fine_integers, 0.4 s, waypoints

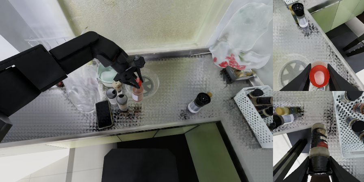R 401 -500 239, -1 19 -98, -15 -97 -19, 37. L 491 16 219, -30 -64 -71, -91 42 0, 30. Base. Camera 218 25 639, 49 0 -87, 0 -100 0
40131,-49951,23858,-29410,2212,350,3654,49059,1579,21901,12991,-20455,5407,2955,0,0,0

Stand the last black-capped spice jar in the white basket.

36768,-54392,22431,-29400,3868,2007,0,49060,1575,21905,12988,-20457,5408,0,0,0,-1
